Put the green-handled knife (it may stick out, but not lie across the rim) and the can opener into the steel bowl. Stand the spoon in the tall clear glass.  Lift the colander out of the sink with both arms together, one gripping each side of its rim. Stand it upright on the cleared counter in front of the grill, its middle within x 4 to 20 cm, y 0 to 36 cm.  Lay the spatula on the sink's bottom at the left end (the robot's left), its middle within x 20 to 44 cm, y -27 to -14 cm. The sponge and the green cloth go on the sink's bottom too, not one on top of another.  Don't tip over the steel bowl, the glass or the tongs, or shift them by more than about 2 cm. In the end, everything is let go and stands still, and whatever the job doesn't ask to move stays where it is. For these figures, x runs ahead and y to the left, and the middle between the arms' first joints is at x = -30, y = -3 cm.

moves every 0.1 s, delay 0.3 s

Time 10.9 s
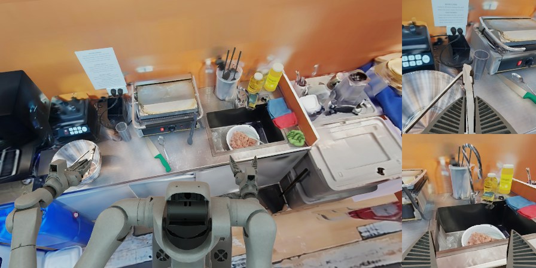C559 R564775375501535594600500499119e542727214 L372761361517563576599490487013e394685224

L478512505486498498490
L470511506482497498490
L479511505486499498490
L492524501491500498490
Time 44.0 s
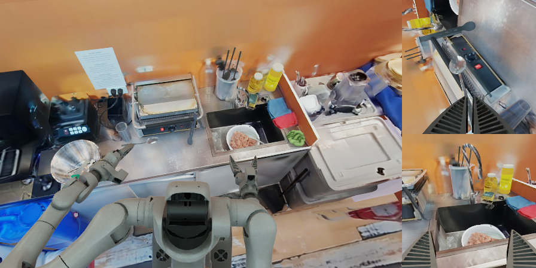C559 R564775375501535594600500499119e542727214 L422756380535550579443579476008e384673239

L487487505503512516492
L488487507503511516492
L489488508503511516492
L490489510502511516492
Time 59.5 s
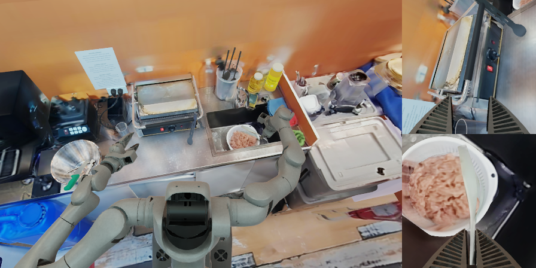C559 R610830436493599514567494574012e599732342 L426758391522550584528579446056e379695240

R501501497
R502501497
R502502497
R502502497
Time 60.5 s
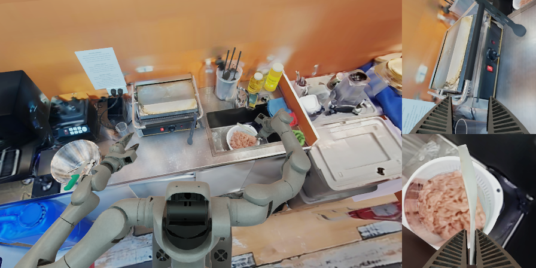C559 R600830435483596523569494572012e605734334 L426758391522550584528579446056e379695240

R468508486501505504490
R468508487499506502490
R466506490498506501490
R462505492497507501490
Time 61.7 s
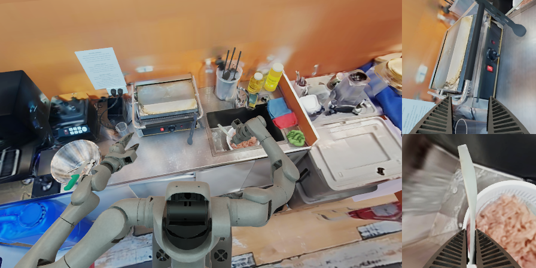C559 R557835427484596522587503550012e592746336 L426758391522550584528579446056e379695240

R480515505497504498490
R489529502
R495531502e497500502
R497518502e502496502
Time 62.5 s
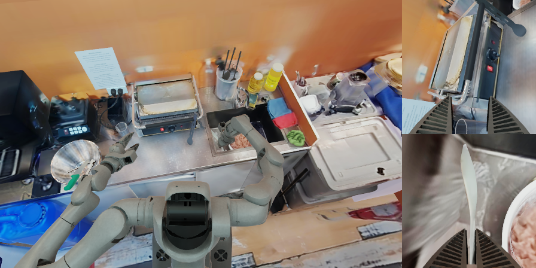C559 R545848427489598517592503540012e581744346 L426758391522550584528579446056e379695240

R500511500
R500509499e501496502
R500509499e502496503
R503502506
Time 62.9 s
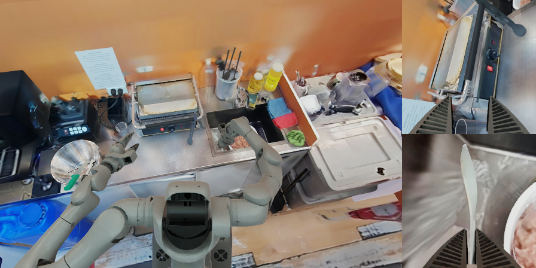C559 R545853428489598517592503540012e580744346 L426758391522550584528579446056e379695240

R502502505
R501505502
R501505502
R500504502
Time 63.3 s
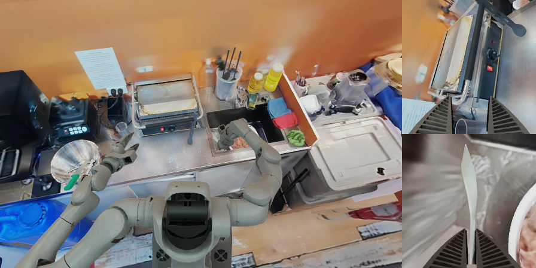C559 R545857427489598517592503540012e580744346 L426758391522550584528579446056e379695240

R500502501500501500518
R500501501500501500518
R501500500500500500516
hold
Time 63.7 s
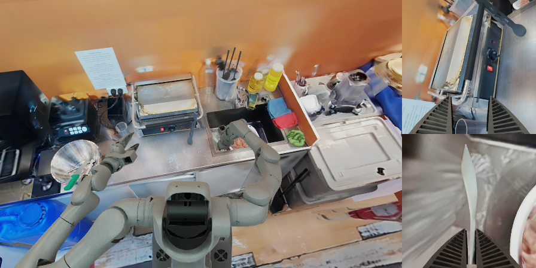C559 R545858428490598517592503540013e579744346 L426758391522550584528579446056e379695240

hold
hold
hold
hold
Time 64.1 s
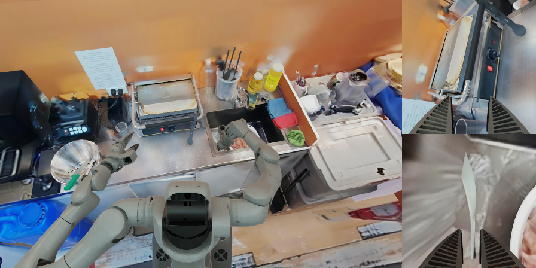C559 R545858428490598517592503539028e579744346 L426758391522550584528579446056e379695240

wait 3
R501488499 L513508499498498494500
R501475498 L526516497495496489500
R501475498 L527514497495497490500
R503475498 L527513498495497490500
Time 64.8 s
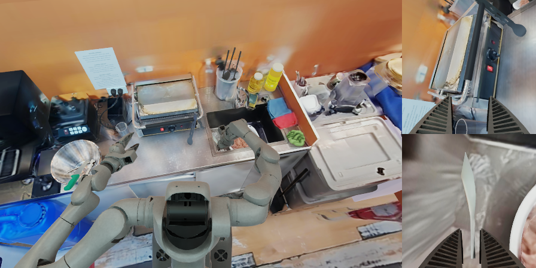C559 R545856428490598517592503540028e580744346 L427759391522550584531577445056e378696242

R502470498 L530517497494497487500
R502473499 L527513498495497489500
R504474500e515484503 L527511500495497490500
R506471500e517481504 L532513500494497489500
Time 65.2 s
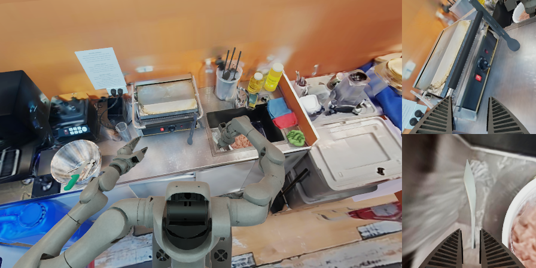C559 R545846427489598517592503540028e584741346 L438767389527554580547566441056e376701247

R508469508502502500500 L528510501495498490500
R514478506502503500523 L529508503495498490500e493512528
R521485504501504500523 L532510504494497489500e492514535
R523488504501504500513e517485498 L529509504495497491500
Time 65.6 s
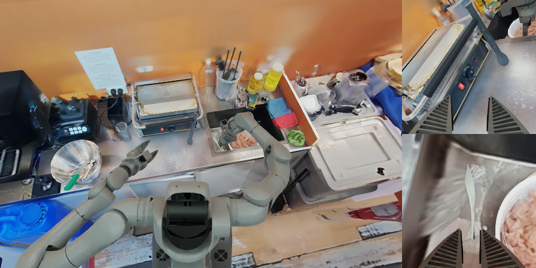C559 R547836426489598517592503539028e589737346 L449772388531556577559552438056e373708256

R524493505501504500500e517485497 L529506507495497492500
R527493512503505500500 L532507507494497491500
R526497510502505500500 L529503510496498492500
R526500508501505500500 L528501512496498491500
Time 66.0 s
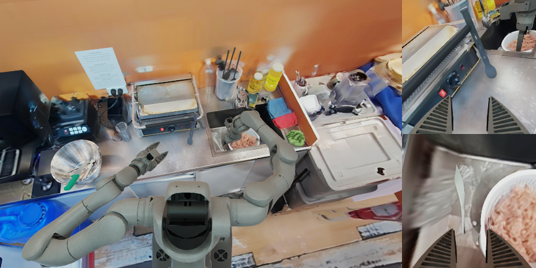C559 R555833426490598518594503535050e594733345 L462778387537558572569534437056e371714268

R527501507501505500500 L532504511495497490500e499505544
R527501507502505500500e511492495 L531501514496497491500e501506544
R527501507502505500500e511492495 L530499516496497492500
R526496511502505501500 L532498518496496491500
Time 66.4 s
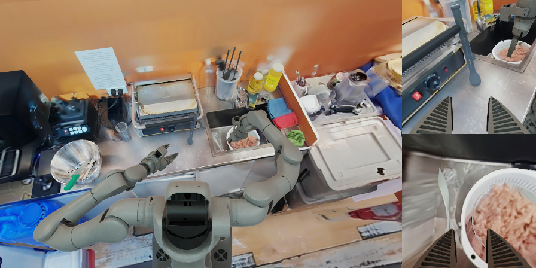C559 R565833429491598520596502529050e599731343 L476783388543560567576517437056e371721283

R527498510502505501500 L532495521496496491500
R517499506501503500500 L520491517499497494500
R517500505501503500500 L520494515498497494500
R521500505501503500500 L529506509494497492500
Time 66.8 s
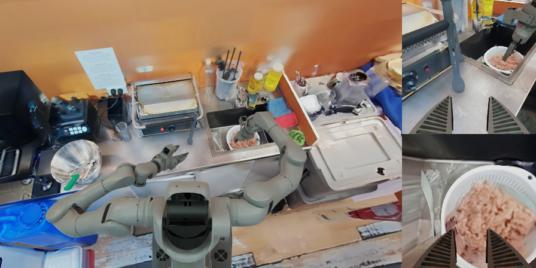C559 R576833431492597522597503523050e602729341 L489787391547562563580501440056e374729297

R527500507501504500500 L535505512494497490500
R517499505501503500500 L523500510496498494500
R517498506501503500500 L523501509496497494500e522526512
R521499507501504500500 L529507511494496493500e529531514
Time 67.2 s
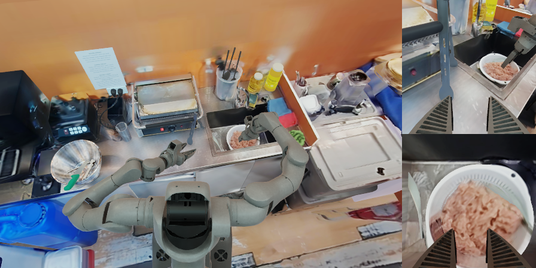C559 R583834432493597523598503519050e603729340 L499788396550560562582489444056e381741305

R527499508502505499500 L536509511492496491500
R517499506501503500500 L524503508495498494500
R517500504501502500500 L523503509495497494500
R521499506501503500500 L529508512493495493500
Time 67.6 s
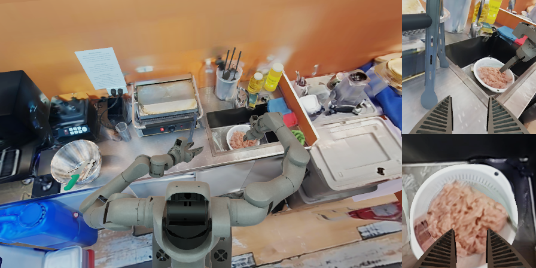C559 R591834434494597525599502514050e604728340 L509791400552561559584476450056e391751310

R525499507501504500500 L535508514493494492500
R518498506 L524503510496496494500
R515498506501502500500 L522505510495496494500
R520498507501503500500 L527511513493495494500
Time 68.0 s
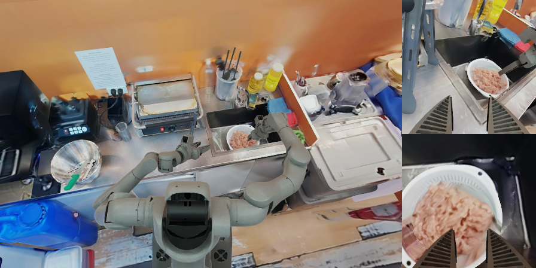C559 R600835435495597525599502510050e604728340 L519795404554562557584465458057e401758314

R525498508502503500500 L533512515492493493500e539517508
R514498507 L521505511495496495500e528512502
R505498504 L522507509495496495500
R501498503 L525515513493494495500
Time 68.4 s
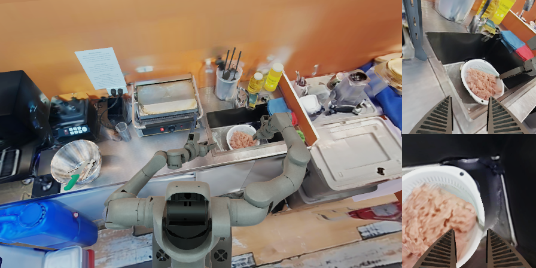C559 R607835436496596526600502507050e604727340 L528799409554562556584456469057e411763317

R501498503 L531516514491492494500
R501498503 L529515518492491494500
R501498502 L529517518492491494500
R500498502 L527516516492492494500
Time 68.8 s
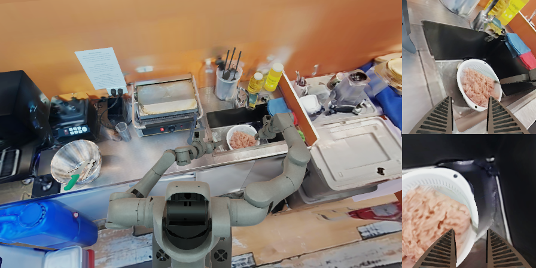C559 R608835437496596527600502507050e604727340 L537805414554564555583447481057e423767319

R500498503 L525517516492492495500e536501504
R500498503 L523521518492490495500e538500504
R500498503 L523519515492491495500
R500498503 L520520516492491496500
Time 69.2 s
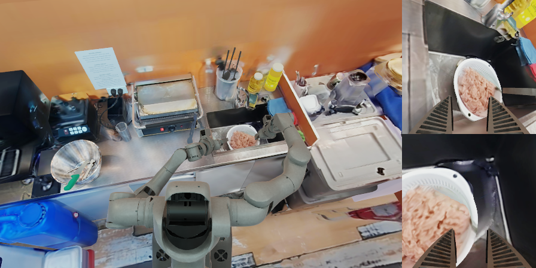C559 R608835437496596527600502507050e604727340 L545814421550567554581441498057e436768322

R500498503 L517520518492490497500
R500498503 L515518518493491497500
R500498503 L511508512496495498500
R499498503 L508506510497496498500
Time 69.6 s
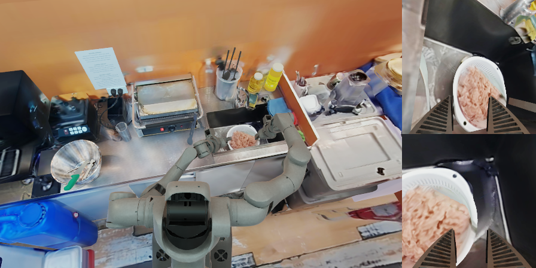C559 R609835437496596527600502507050e604727340 L552824427546572552577438517057e448766325

R499499502 L508508510497495498500
L508508510497495499500
L507505509498496499500
L506503508499497499500e502490514
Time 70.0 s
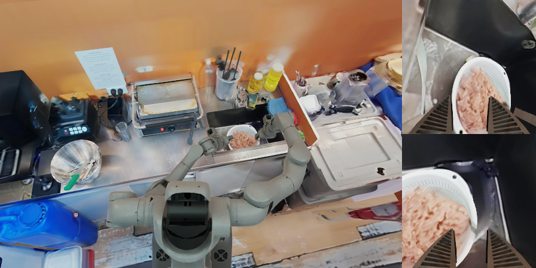C559 R609835437496596527600502507050e604727340 L556830430544574551574438527057e454763329

L505502507499498499500e499491514
L499502509500498500500
L501502507499498499500
L504502505
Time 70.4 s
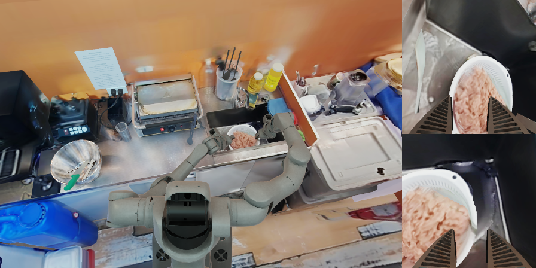C559 R609835437496596527600502507050e604727340 L558833432542575550572438532057e458760332

L504501505499498499500
L504500504
L504497503e498494509
L502497503e496495508
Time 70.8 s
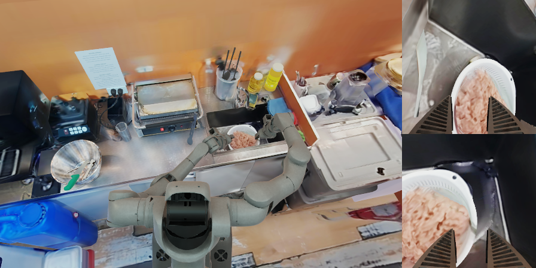C559 R609835437496596527600502507050e604727340 L558835434541576550571439535057e458758335

L495498506
L498499503
L500498502
L500498502
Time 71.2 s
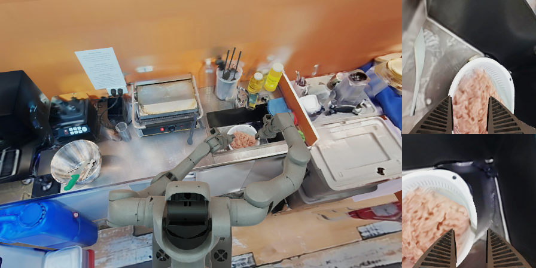C559 R609835437496596527600502507050e604727340 L559835434541576550570438536057e459756337

L500498501
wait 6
R498514504
R496528509500501501500
R496530507
R496526504
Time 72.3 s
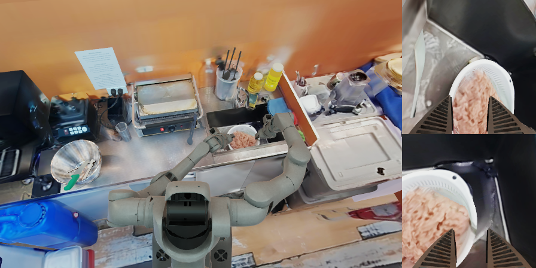C559 R608836439496596528600502506050e602728341 L559834434541576550570438536057e458756337

R498523503 Le496496507
R499523502 Le495495508
R499514500500500500495 L495500506
R499506498500500500495 L497499504
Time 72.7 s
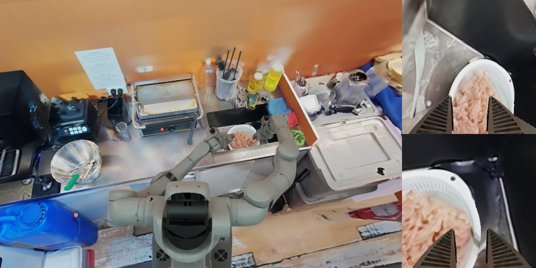C559 R607846442495596528600503506050e594732346 L561834433542576549570438536057e458756338

R501503497500500500494
R502503497499500500494
R502502497499500500494
R501501498500500499494
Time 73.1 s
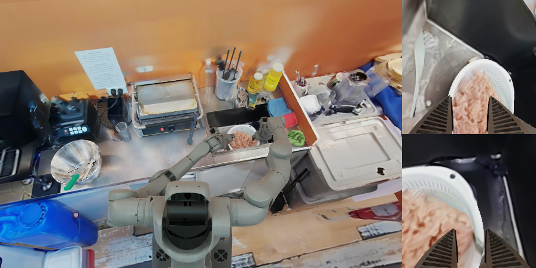C559 R607849443495596528600503506044e590734348 L559834434541576550570438536057e457755339

R501500499500500500494
R502502496499500501494
R502503496499500500494
R501501499500500499494
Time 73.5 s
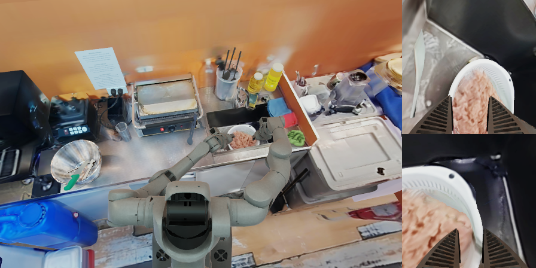C559 R607849443495596528600503506034e590734348 L559834434541576550570438536057e457755339

R501501499500500499495
R502501497500500500495
R504502500501502502507
R505502503503503503500e505505494
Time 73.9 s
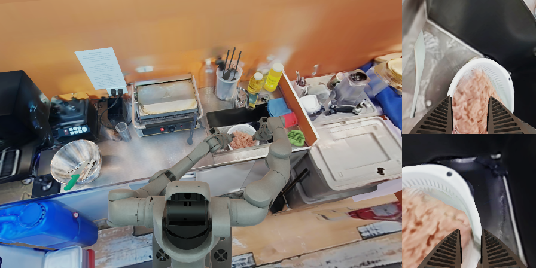C559 R607849443496596528600503506032e590734348 L559834434541576550570438536057e457755339

R505502505505503504494
R506503504506503504495
R508504504505503504494
R509504504505503503494
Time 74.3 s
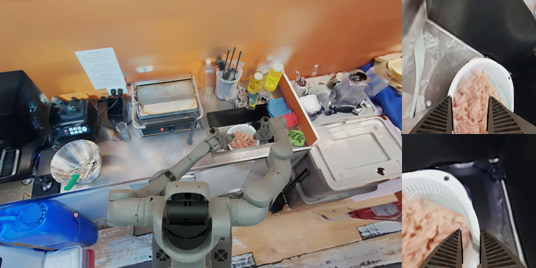C559 R607848445493594533600506504026e591735346 L559834434541576550570438536057e457755339

R508503505505503503495 L502506502e500493508
R508504503505503503507 L503511504e503490511
R508504502504503503500 L499514509
R508504500503502502500 L502514507
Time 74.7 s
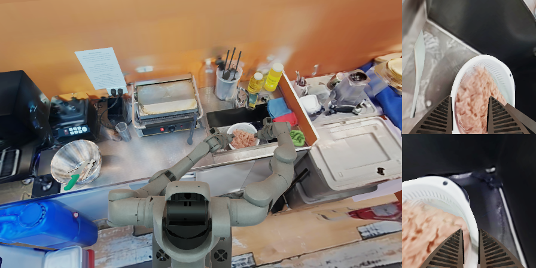C559 R609848449489590541599512501023e594737343 L561835434542576550570438536057e458754340

R506503499 L507513504
R505504498501501501500 L507512504
R505504497 L506507503
R504504496 L505505503
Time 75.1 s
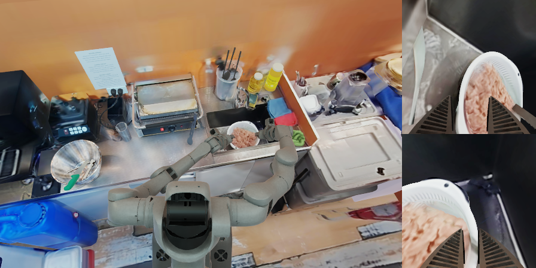C559 R610848451487588546599515500022e595738341 L560841437541576550570438536057e460750343

R503504496 L504505503
R503504496 L504505502
R503503496 L504504501
R502503496 L504503501
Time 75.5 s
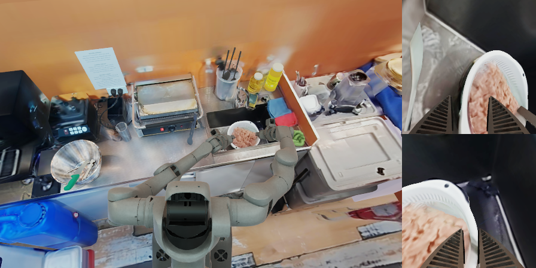C559 R610848452486587547599516499022e595738341 L561845438541576550570438536057e465745345

R502503496 L504503501e512483507
R503504496 L504502501e512483507
R503504495 L499500506
R503504495 L502500502500500500495
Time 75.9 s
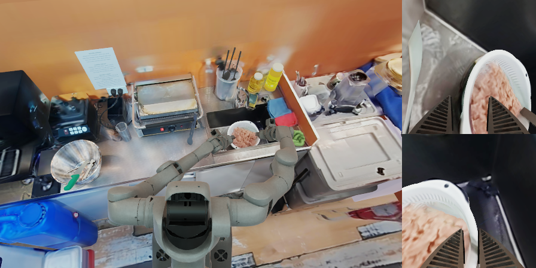C559 R610848452487587547599516499022e594738341 L563847437542576550570438536057e469741347

R503504495 L502499500500500500495
R503504495 L503497499500501499494e497503500
R502504495 L501500498500500500494
R503504495 L494502503500499501494
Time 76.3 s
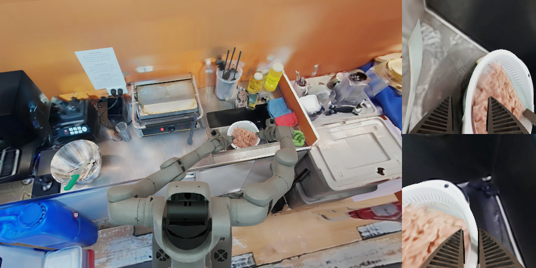C559 R610848452486587548599516499022e594738341 L563847439541576551570438536052e472736349

R503503496 L498500502500500500494
R502503496 L502499499500501500494e499503499
R502503496 L502500498500501500494
R502503496 L504503494499501500494
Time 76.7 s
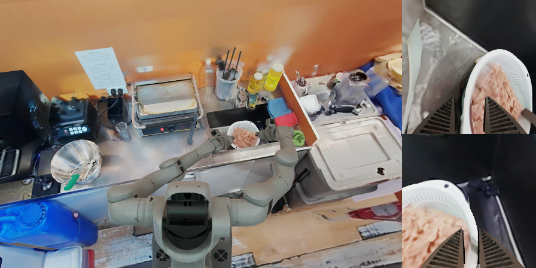C559 R610848452486587548599516499022e595738341 L562847439541576551569438536043e472736349

R502503496 L503503495499501500494
R502503496 L503499498500501500494
R502503496 L503499498500500500494e498503499
R502503496 L500502498500500500494
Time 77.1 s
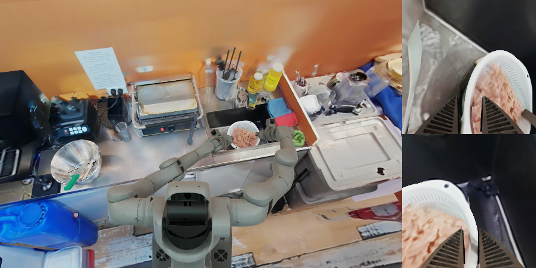C559 R610848452486587548599516499022e595738341 L562847439541576551570438536034e472737349

R502503496 L503504494499501500494
R502503496 L502502495499501500494
R502503496 L503500497499501500494
R502503496 L501502497499500500494e500499500
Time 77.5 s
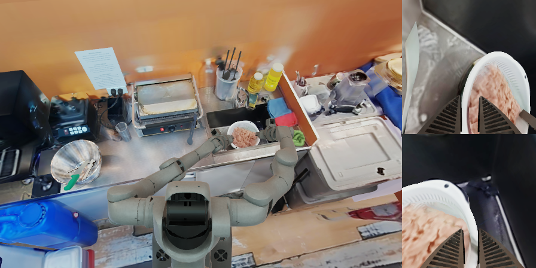C559 R610848452486587548599516499022e595738341 L562847440541576551570438536024e472737349

R502503496 L502500498500500500494
R502503496 L504501495500501499494
R502503496 L503502495499501499494
R502503496 L503501497499501500495e504494502
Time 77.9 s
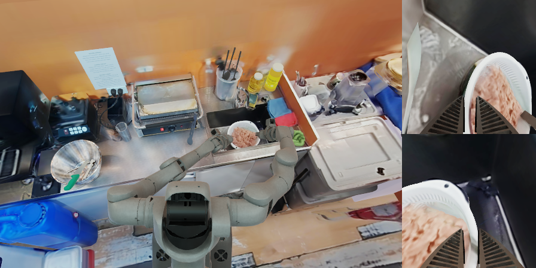C559 R611848452487587548599516499022e595738341 L562847440541576551570438536015e472737349

R502503496 L503500497500501500495e505493502
R502503496499501500507 L504499498500501500495
R499503496 L499499502501501500495
R499504495 L499499502501500500495e498502499
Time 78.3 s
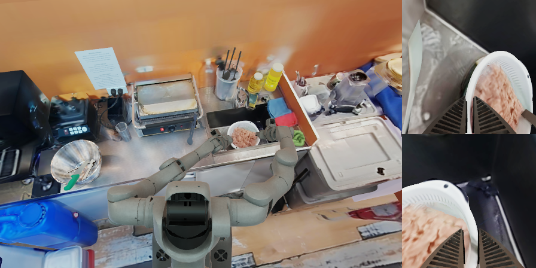C559 R611848452487587548599515499022e595738341 L563847438541576550569438537008e471737349

R499504494 L500500501500500500507
R499504495
R500504495 Le498504499
R500504495 Le495507498
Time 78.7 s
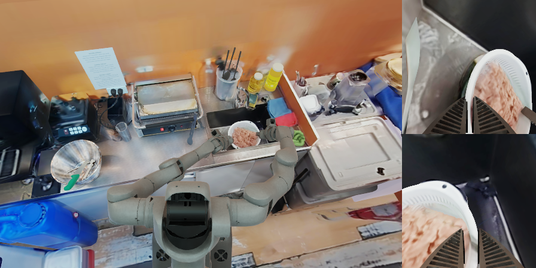C559 R611848452487587548599515498022e595738341 L563848439542576550569438536008e471737349

R500503495 L504505491
R501503495 L505505490
R501503495 L504503493
R500504495 L504502495
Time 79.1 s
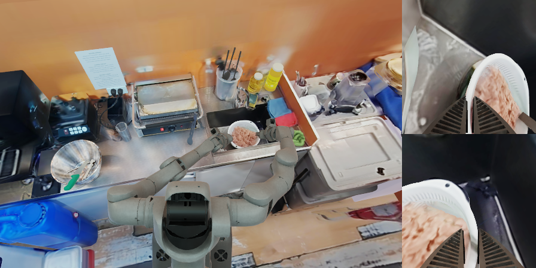C559 R611848452487587548599516498021e595739341 L562846441541575551569438536008e471737349

R500504495 L503501495
R500504495 L503500496
R500504495 L503501496e502496502
R500504495 L503502497e504493503
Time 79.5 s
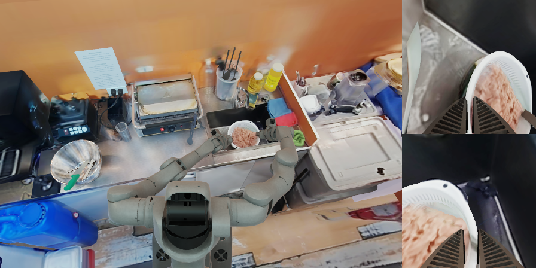C559 R611848452487587548599516498021e595738341 L562847440541576551570438536008e471737349

R498503495 L498499503
R499504495 L503502495
R500504495 L504502495e502498501
R500504495 L503501496
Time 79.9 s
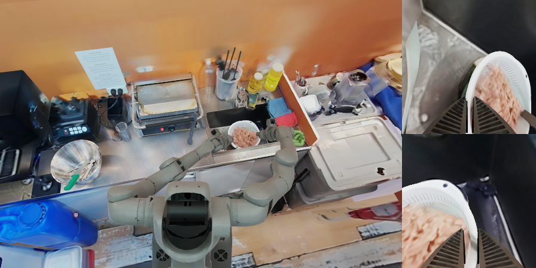C559 R611848452487587548599516498021e595739341 L562847440541576551570438536008e471737349

R500504495 L503500497
R499504495 L503501497e501498501
R499504495 L502501497
R499504495 L502500497
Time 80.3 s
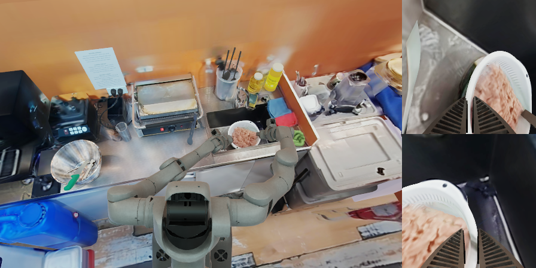C559 R611848452487587548599516498021e595738341 L562847440541576551570438536008e471737348

R499504495 L503501497e502498501
R499504495 L502501497e504495502
R499504495 L502500498
R498503495
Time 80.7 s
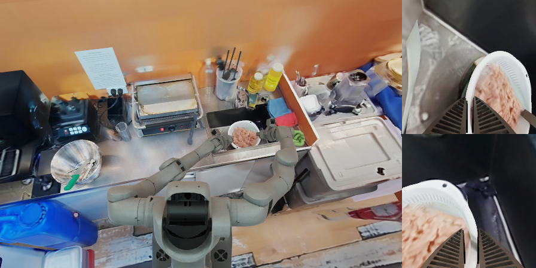C559 R611848452487587548599516498020e595738341 L562847440541576551569438536008e471738348

R498503495
R499504495
R499504495
R499504495
